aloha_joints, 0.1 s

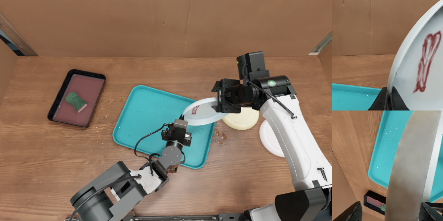R joints 9 99 95 -62 -20 100, 392 -132 239, 33 38 -86, -94 2 -35, 51. L joints -50 106 33 70 -33 -6, 352 -26 170, 96 -28 -5, -28 -96 8, 3. Camera 77 46 859, 40 -2 -91, -2 -100 1
[-0.865, 1.858, 0.581, 1.223, -0.583, -0.097, 0.03, 0.161, 1.726, 1.666, -1.090, -0.341, 1.749, 0.54]

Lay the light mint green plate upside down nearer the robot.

[-0.865, 1.858, 0.581, 1.223, -0.583, -0.097, 0.00, 0.161, 1.724, 1.640, -1.079, -0.341, 1.751, 0.49]
